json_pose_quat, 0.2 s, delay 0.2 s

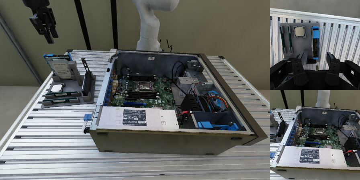R 448 -241 236, -1 0 -100, -78 -62 1, 49. Camera 709 295 453, -62 -32 -72, -50 86 5
{"arm": {"position": [0.448, -0.241, 0.236], "rotation": [0.003, 0.901, -0.435, -0.002], "gripper": 0.049}}

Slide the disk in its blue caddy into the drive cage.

{"arm": {"position": [0.455, -0.248, 0.201], "rotation": [0.002, 0.904, -0.428, -0.004], "gripper": 0.050}}
